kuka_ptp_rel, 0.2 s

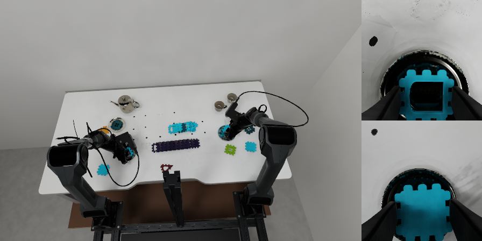R joints -6 109 -55 42 34 -93, 359 -278 46, 26 33 -91, 78 -62 0, 52. L joints 2 102 -40 -35 29 96, 283 247 22, 12 -26 -96, -90 -43 0, 52. Camera -161 -19 1024, 52 -1 -86, -7 -100 -2

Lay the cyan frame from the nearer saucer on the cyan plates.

R: GRIP(44.4)
L: PTP_REL {A1 -3.76, A2 0.58, A3 -6.92, A4 2.00, A5 5.65, A6 -3.29}
L: GRIP(41.5)
